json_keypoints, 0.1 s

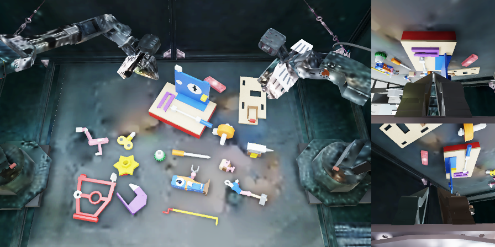R 192 -236 232, 40 48 -78, -78 62 -2, 15. L 275 58 121, -35 -61 -71, 88 -48 -2, 0. Camera -313 -21 961, 45 -1 -89, -1 -100 1
{"right": {"points": [143.7, -293.2, 325.3, 205.5, -246.7, 231.9, 178.2, -224.8, 231.2]}, "left": {"points": [317.4, 131.4, 206.1, 284.0, 53.3, 120.7, 266.5, 62.9, 121.1]}}

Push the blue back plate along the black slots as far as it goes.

{"right": {"points": [143.6, -293.3, 325.1, 205.3, -246.5, 231.9, 178.4, -224.9, 231.3]}, "left": {"points": [329.9, 113.7, 180.5, 297.8, 33.4, 96.8, 280.1, 42.8, 96.9]}}
